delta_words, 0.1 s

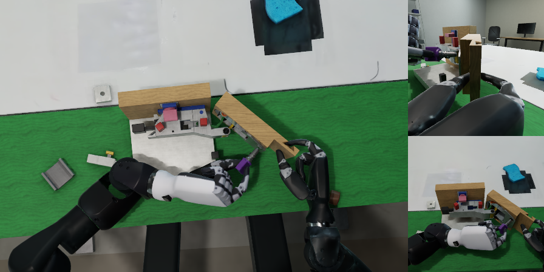R 156 1123 124, -79 -4 61, 61 -1 79, 13, tips 7 99 171, 8 133 184, -6 94 121, -25 98 124, -43 98 120. L 78 1101 85, 75 19 64, 65 -40 -64, 10, tips 5 120 161, 5 157 166, 14 113 108, 34 116 106, 51 119 104. Camera 1218, 0 99 13, 100 0 0

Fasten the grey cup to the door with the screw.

R right 0 tipaway 0 close 13t500499500i500500500l500500500 L right 1 down 2 near 2 tipaway 0 close 10t500500500i500500500
